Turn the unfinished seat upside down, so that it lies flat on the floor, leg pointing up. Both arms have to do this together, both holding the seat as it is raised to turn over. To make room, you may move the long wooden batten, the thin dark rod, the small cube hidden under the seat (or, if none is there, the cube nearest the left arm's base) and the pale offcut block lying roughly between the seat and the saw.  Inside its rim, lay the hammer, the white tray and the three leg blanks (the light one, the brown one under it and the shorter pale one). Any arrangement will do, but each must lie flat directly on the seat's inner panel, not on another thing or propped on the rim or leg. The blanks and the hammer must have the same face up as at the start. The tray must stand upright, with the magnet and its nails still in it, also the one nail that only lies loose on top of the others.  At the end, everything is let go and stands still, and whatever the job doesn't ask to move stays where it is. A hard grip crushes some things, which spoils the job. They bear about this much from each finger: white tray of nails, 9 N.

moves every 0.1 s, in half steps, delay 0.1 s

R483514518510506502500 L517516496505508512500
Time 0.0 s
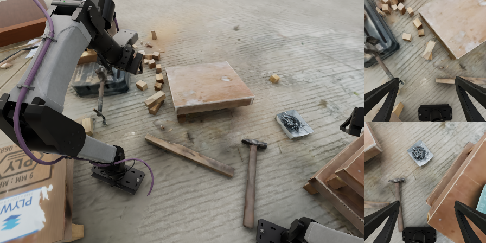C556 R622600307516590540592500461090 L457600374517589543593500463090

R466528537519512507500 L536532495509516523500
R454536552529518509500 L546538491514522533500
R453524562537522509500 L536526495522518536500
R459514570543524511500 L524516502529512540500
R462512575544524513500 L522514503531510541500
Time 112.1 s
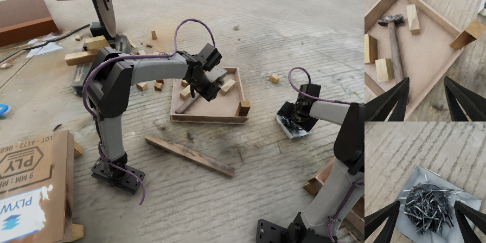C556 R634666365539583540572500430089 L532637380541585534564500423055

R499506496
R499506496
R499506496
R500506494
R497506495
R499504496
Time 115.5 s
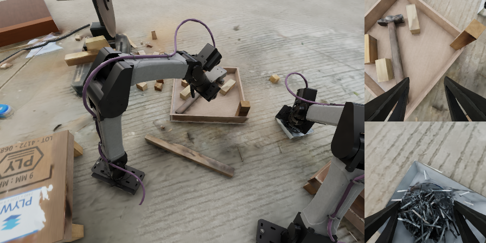C556 R634671365539583540572500430085 L532637380541585534564500423055

R496496499498498501460
R496490499
R497480497
R495472497
R481472485
R468472473
R454472463
R441472454
R436472453
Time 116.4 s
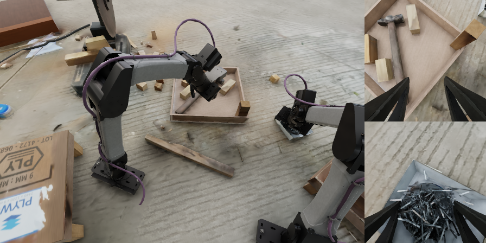C556 R632671363539583540572500430085 L532637380541585534564500423055

R435472457
R436472459
R436472459
R436472459
R436472461
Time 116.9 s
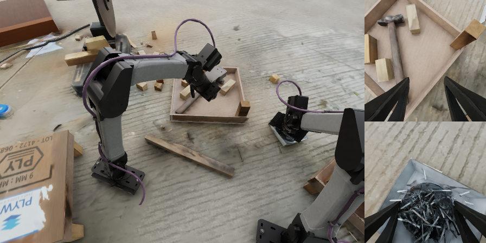C556 R623671355539583539570500429085 L532637380541585534564500423055

R436472461
R438472461
R438472460
R439472462
R455472472
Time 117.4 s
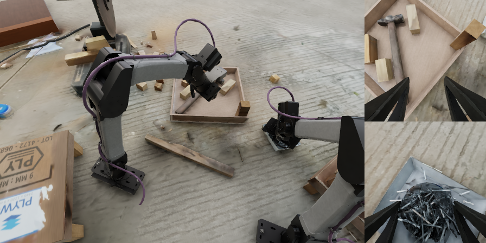C556 R613671347539584538571499429085 L532637380541585534564500423055

R461472476
R466472479
R464472479
R466472481
R469472484
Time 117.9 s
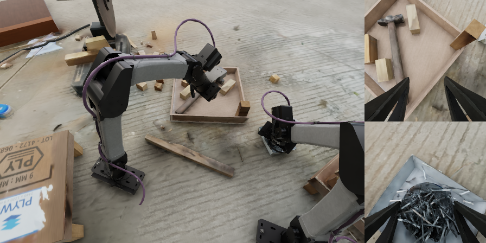C556 R607671342539584538570500429085 L532637380541585534564500423055

R473472485
R473472485
R473472485500494498490
R473472485502494499490
R476472488503494497490
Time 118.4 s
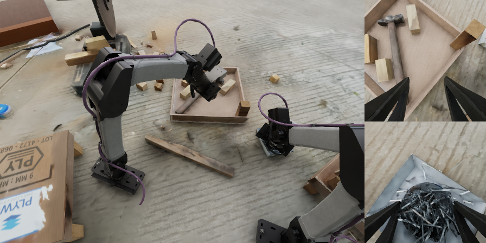C556 R604671340539584537570500429085 L532637380541585534564500423055

R480472491503494497490
R484472496503494497490
R488472499503494497490
R488472499503494497490
R488470499503494497490
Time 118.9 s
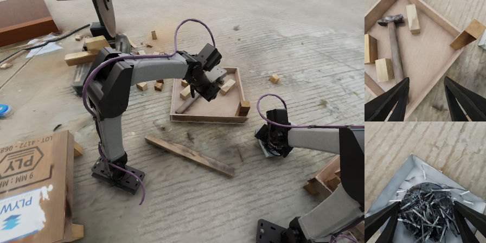C556 R603671339538584537570500429085 L532637380541585534564500423055

R491472502503494497490
R498472510505496497490
R506474518509500496490
R509474521511502497490
R511474523511504497490
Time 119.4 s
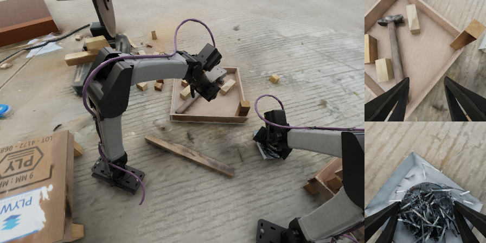C556 R600671336537586535573497432085 L532637380541585534564500423055

R511476523511504497490
R510476525513504497490
R510476525513504497490
R510476525513504497490
R508460525513504497490
R506442524513504497490
R506424524513502497490
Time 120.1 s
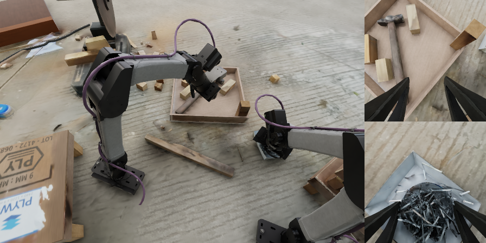C556 R600669336537586535573496432085 L532637380541585534564500423055

R506416524511504497490
R506410518509504498490 L519508482491490496500
R505408512505504497490 L538516462480482489500
R509408506 L555522446471472484500
R509406506 L562528442465464483500
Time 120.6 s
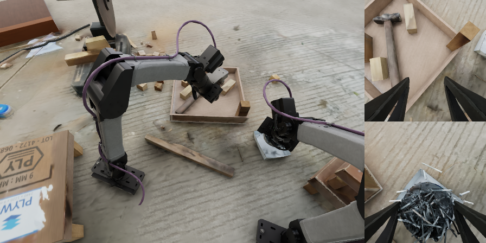C556 R600654338536585538573499432085 L535637376542585532566495425055

R524424529503496497490 L563530446463458484500
R537442551503488497490 L567524449463456484500
R548462570505480497490 L567520449465456485500
R551478583502474499490 L565520448465458485500
R544494594502466500490 L561526445464458489500
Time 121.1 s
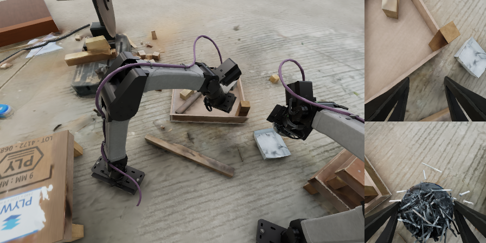C556 R606641343537584540576498435085 L548642363544587524579476444055

R537502600501462502490 L561528447465460491500
R534498603505458503490 L563528446467462492500
R534490610510458502490 L561530445467462494500
R535486614514456503490 L559532445466462496500
R535486614514456503490 L559534447468464496500
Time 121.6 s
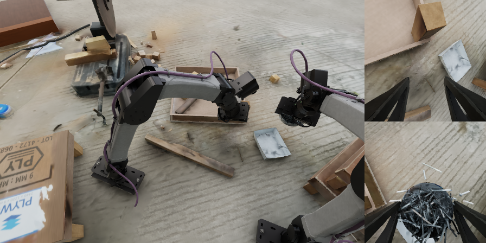C556 R616642356529586542587495450085 L560646351545588517586462466055

R535488614513454505490 L559536447468464498500
R532490609513452505490 L557540446469464498500
R516492584513462507490 L537530466477472500500
R512492575513472507490 L532532471479474503500
R507494570512480509490 L531530477481474503500
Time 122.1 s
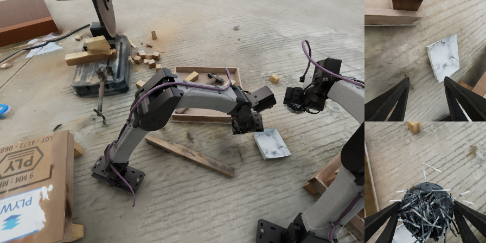C556 R626642370521586547595494468085 L571651340546588511589455488055

R509492577512484509490 L535532476481476501500
R508492568516488508490 L521532481484482504500
R506488557516490508490 L515534481486484505500
R504488549514492510490 L516530487486484505500
R505484553516492510490 L515530491489486503500
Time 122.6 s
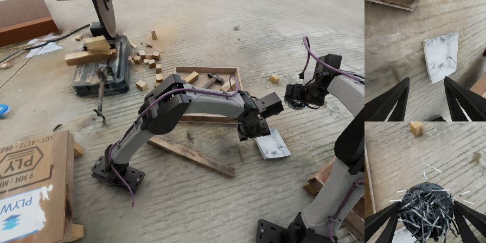C556 R628643376518587546596494473085 L577654336546589509589454502055

R505484555518492509490 L513530491490488506500
R503484552518492509490 L511532490490488506500
R502486548516492508490 L513528491491490504500
R502488550516492508490 L511528490491490504500
R500488548516494508490 L510528492493490504500
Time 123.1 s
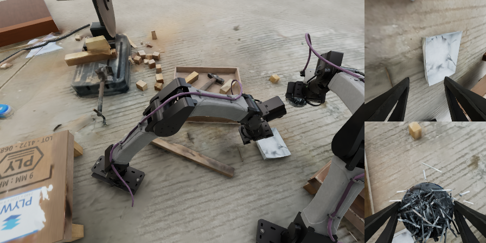C556 R630642379518587546596494473085 L579657335545589507588454511055

R499488543516494508490 L507524496495494505500
R498486541516494508490 L505520497495496505500
R496486540516494508490 L500518498497498505500
R496486540518494509490 L500518500497498505500
R496486540518494509490 L498518500499498506500
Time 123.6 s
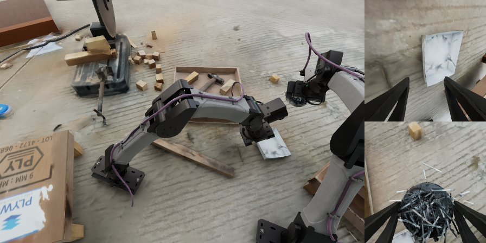C556 R630642380518587546596494473085 L581658334545589507588454514055

R497486536516494508490 L498518500499498506500
R498486532515494506490 L498518500
R497484526514496503490 L496512499
R498486518510498502490 L498506500
R498490510506498501490
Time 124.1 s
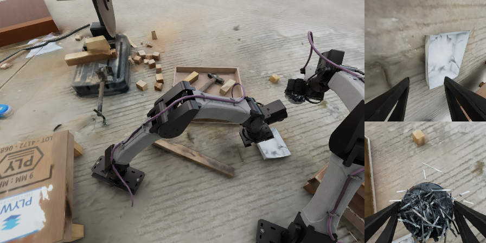C556 R630642383514585551597499475085 L580660334543590506589457515055

R499494504
hold
hold
hold
L508508502500500500477
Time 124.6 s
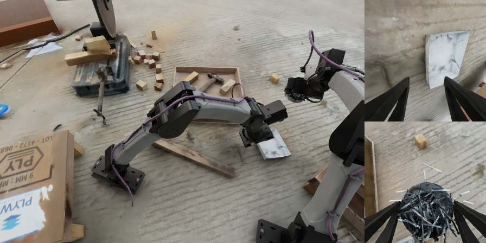C556 R630641384513584553597500476085 L580660334543590506589457515055

L516520502500500500477
L520532501500500500487
L518540501
L513530499
L516520502
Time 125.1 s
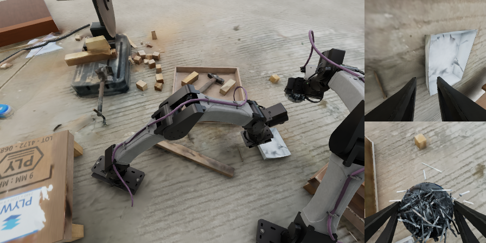C556 R630641384513584553597500476085 L583665334542591506590458515032

L516512504
L519512505
L514516503
L514518503
L514516503
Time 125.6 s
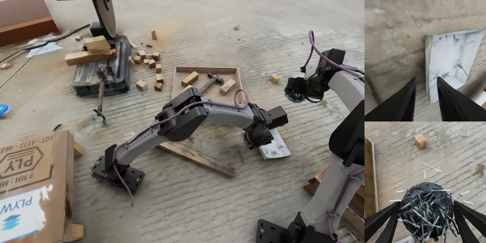C556 R630641384513584553597500476085 L584669334542591506589458515032

L514516503
L514512503
L510508502
L510502502
L508500502
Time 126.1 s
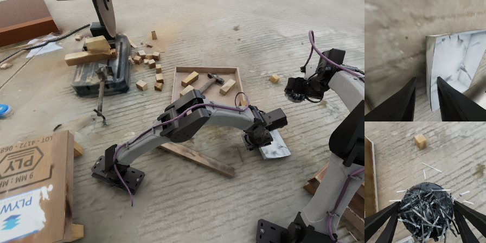C556 R630641384513584553597500476085 L585671334542591506589458515032

L506500501
L506502501
L504502501
L504502501
hold
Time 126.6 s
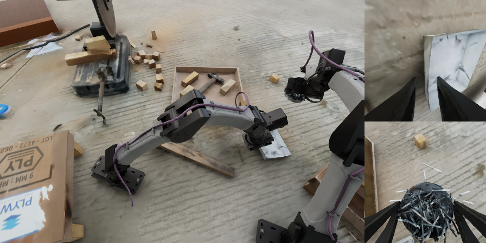C556 R630641384513584553597500476085 L586671334543590506589457515032

L500504502
L500504502
hold
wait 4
L498500501500500500474
L498500501500500500474
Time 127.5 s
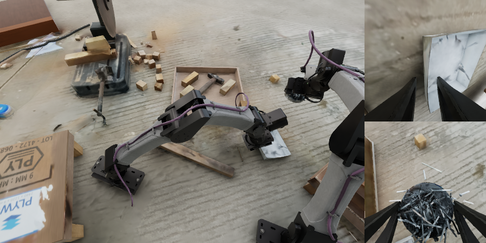C556 R630641384513584553597500476085 L586671334543590506589457515025

L498500501500500500489
L498498501
L496498501
L496498501
L490482499
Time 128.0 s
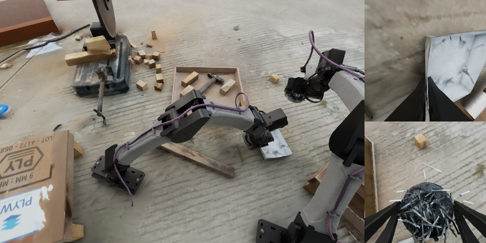C556 R630641384513584553597500476085 L587671334543590506589456515003

L483468496
L476442496
L470412497
L466390504
L466376510
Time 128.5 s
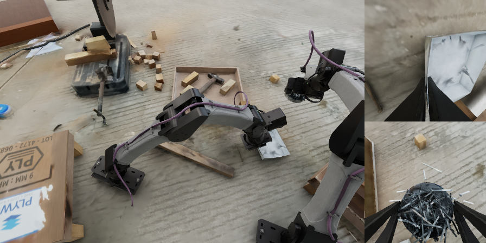C556 R630641384513584553597500476085 L583669334541591506590459516004

L461376515501498496500
L453386523500496498500
L444398525500490502500
L440404526499484504500
L437408527499480504500
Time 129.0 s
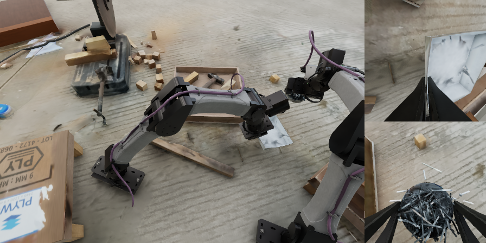C556 R630641384513584553597500476085 L577652337541591507589458518004

L434408531499476504500
L433408537499472504500
L431408542499470506500
L432408547499468504500
L435406552500466502500
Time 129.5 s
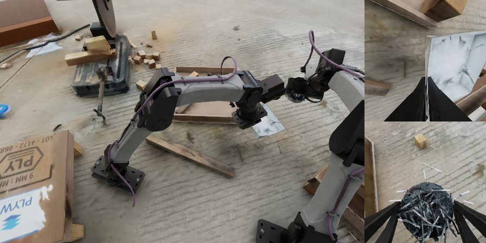C556 R630641384513584553597500476085 L567641343535593512587463532004

L433408553498464501500
L434410557498464501500
L433420561498464501500
L430430563497462503500
L432446565497462503500
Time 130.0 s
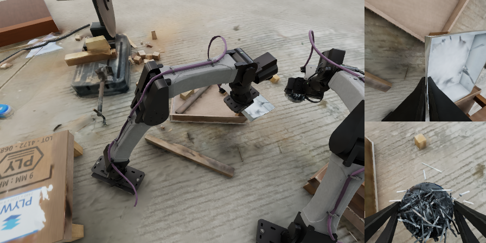C556 R630641384513584553597500476085 L558631355529594517580466550004

L434458566497462503500
L440480567497464503500
L445494569497464503500
L454512567500466502500
L463528565500468502500
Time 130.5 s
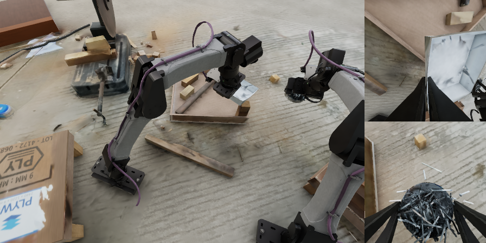C556 R630641384513584553597500476085 L547627369523595522566468568004

L471550557500472502500
L478566552500476502500
L484576546500480500500
L492576541500484498500
L498550531503490497500
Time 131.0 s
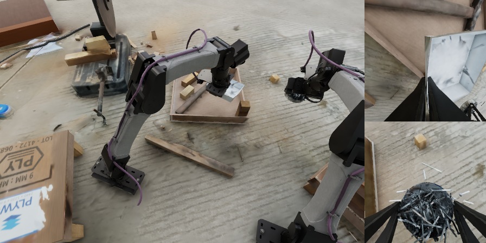C556 R630641384513584553597500476085 L542638379517596524556471578004

L504544526503494497500
L503542521503496497500
L499548518
L496540516
L497534514
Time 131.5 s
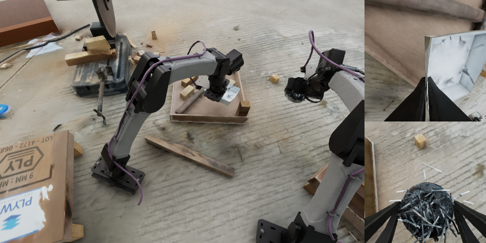C556 R630641384513584553597500476085 L541648382517595525553470579004

L499526510
L496526507
L496524507
L496526507
L494526507
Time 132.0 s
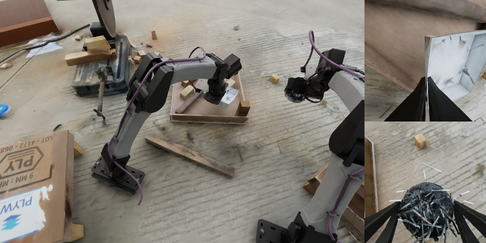C556 R630641384513584553597500476085 L541653383518595525552469579004

L495526505
L493524504
L495518505
L493512504
L493510504
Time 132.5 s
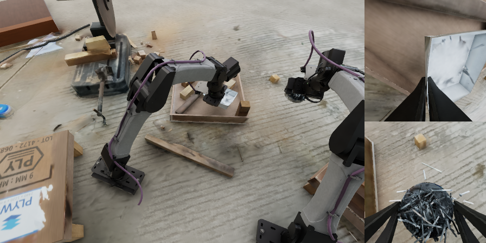C556 R630641384513584553597500476085 L541656383518595525552469579004

L493508502
L491508502
L491510502
L492508500
L494506500
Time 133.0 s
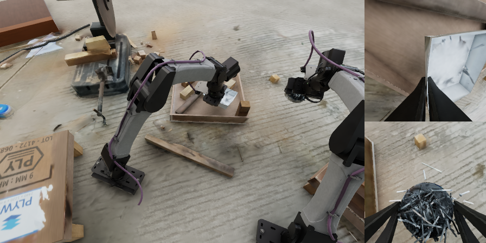C556 R630641384513584553597500476085 L541656383518595526552469580004

L498504500
hold
hold
hold
hold
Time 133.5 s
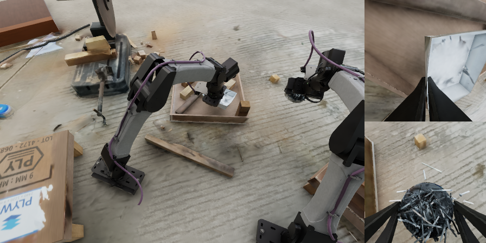C556 R630641384513584553597500476085 L541657384517595525552469580004

hold
L500508500
L500520500
L500534500
L500542500
L504532501
L505526503
L507518504
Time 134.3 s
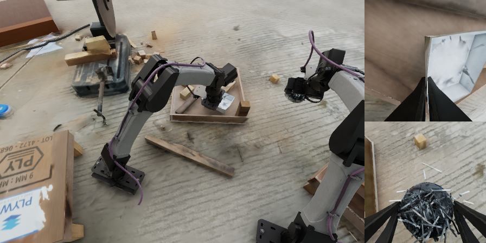C556 R630641384513584553597500476085 L540663383516596524553471580004

L505518503
L504518501
L502520500
L502520500
L502520500
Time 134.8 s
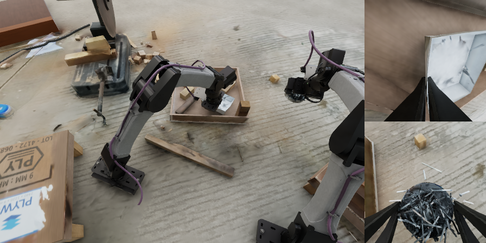C556 R630641384513584553597500476085 L540666383517595525552470580004

L504516501
L502510500
L502504500
hold
hold
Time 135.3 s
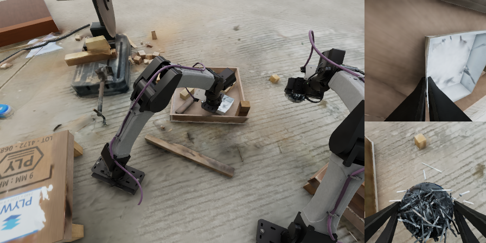C556 R630641384513584553597500476085 L541668383517595525552469580004

R489500501 L500502500500500498516
R476502504 L500500500500500498516
R457504508 L500498500500500500509
R442504510 L502494500
R420498515 L499478496
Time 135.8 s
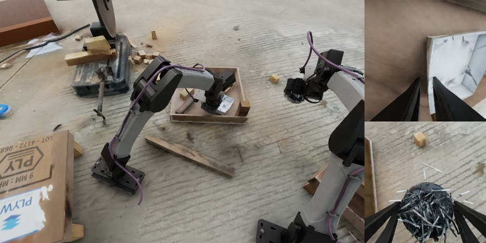C556 R629642384514585551597499475085 L540669383517595525552469580019

R408488522506500500490 L496462493
R405474525508500500490 L493436486
R411462527511502499490 L490410481
R419452525513504499490 L481388485506512493500
R428446523511506497490 L471378493511524490500
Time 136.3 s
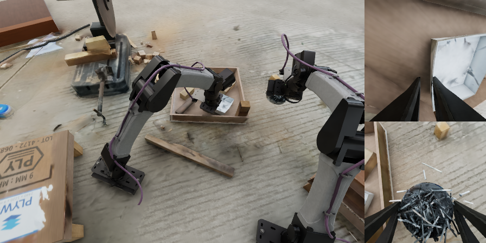C556 R610646386510587549598500479085 L538666382515596523553472580019

R430440524511506497490 L456388495515532491500
R430436525511506497490 L441410495512538495500
R427434527511504497490 L436426498514538495500
R424444524509504496490 L440430501514540493500
R423460520505504497490 L444426502518542492500
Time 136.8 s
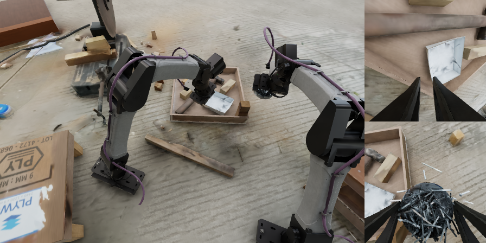C556 R594639390510585552598501480085 L527650381521594526565466568019

R423478518 L447420505521542491500
R426496516499506498490 L449420506525542492500
R425514518497506495490 L447424505527542492500
R428532517493506494490 L447426505529544493500
R428540515491506494490 L445428505530546495500
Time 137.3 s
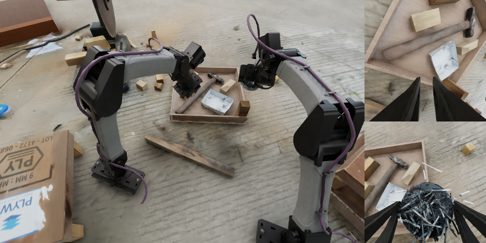C556 R577631394508582556598503482085 L513640383529591530577459549019

R429544513493506494490 L447428507534546496500
R431544511495506495490 L449428506538548497500
R435548510498508493490 L451430504539548500500
R439552513500508494490 L455432505541550500500
R445562515500508492490 L464436505545550503500
